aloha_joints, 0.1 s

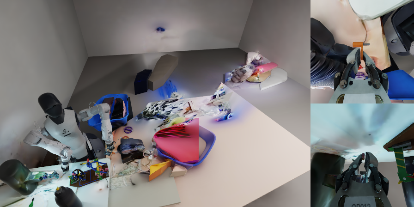R joints -142 95 124 -112 -5 -25 51, 356 -137 114, 24 -37 -90, 84 55 0, 8. L joints -41 -49 85 -108 -14 -12 -31, 343 362 93, 1 -1 -100, -70 -72 0, 5. Camera 1532 217 1658, -66 42 -62, 53 85 0
[-0.713, -0.860, 1.482, -1.891, -0.236, -0.214, -0.539, 0.04, -2.470, 1.653, 2.157, -1.957, -0.088, -0.436, 0.892, 0.06]

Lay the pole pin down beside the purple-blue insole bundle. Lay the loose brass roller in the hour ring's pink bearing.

[-0.727, -0.842, 1.496, -1.923, -0.287, -0.153, -0.548, 0.00, -2.470, 1.653, 2.157, -1.957, -0.088, -0.436, 0.892, 0.00]
